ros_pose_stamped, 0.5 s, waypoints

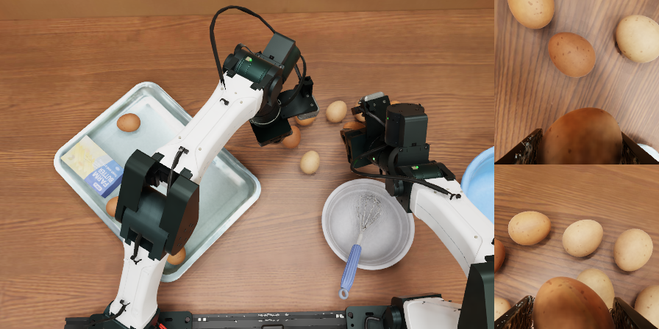R 376 -193 102, 68 21 -71, 28 -96 -2, 46. L 381 -21 108, 5 -20 -98, -95 -30 2, 47. Camera 27 33 898, 34 0 -94, -3 -100 -1
right_pose: {position: {x: 0.3757, y: -0.1930, z: 0.1018}, orientation: {x: -0.915, y: -0.128, z: -0.378, w: 0.063}}
right_gripper: {position: 0.0461}
left_pose: {position: {x: 0.3808, y: -0.0212, z: 0.1084}, orientation: {x: 0.803, y: -0.586, z: 0.079, w: 0.070}}
left_gripper: {position: 0.0467}

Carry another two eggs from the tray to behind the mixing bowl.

right_pose: {position: {x: 0.4012, y: -0.3378, z: 0.0929}, orientation: {x: -0.914, y: 0.010, z: -0.406, w: -0.002}}
right_gripper: {position: 0.0424}
left_pose: {position: {x: 0.3440, y: -0.1683, z: 0.0916}, orientation: {x: 0.720, y: -0.678, z: 0.105, w: 0.103}}
left_gripper: {position: 0.0431}
